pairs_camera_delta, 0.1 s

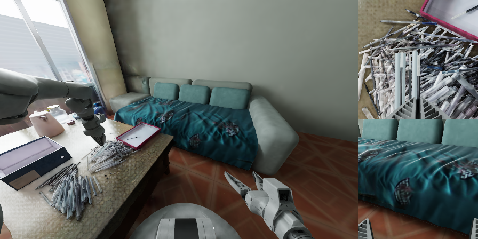R 283 254 482, 0 -13 99, 100 -1 0, 119. L -532 169 716, -15 77 63, 99 13 8, 2. Base. Camera 593, -1 -87 -49

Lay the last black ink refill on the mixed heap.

R: position x=+0 y=+0 z=+0 rotation rx=-0.1 ry=+0.0 rz=+0.0 | L: position x=-13 y=+4 z=+10 grip=-2 | base forward=+0 left=+0 turn_left=+0.0
